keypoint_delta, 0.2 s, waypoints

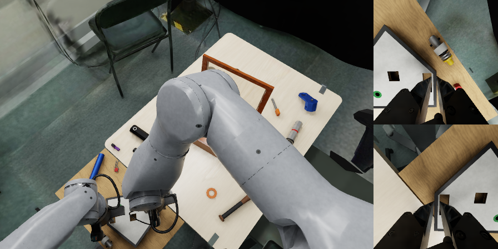R -98 880 161, 1 100 -1, -98 1 -19, 10. L -255 877 129, 0 100 -1, -98 0 -19, 10. Camera 902, 0 88 47, 100 0 0

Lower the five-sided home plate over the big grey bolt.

R500462503489500499508500503 L501461503509501504490501501
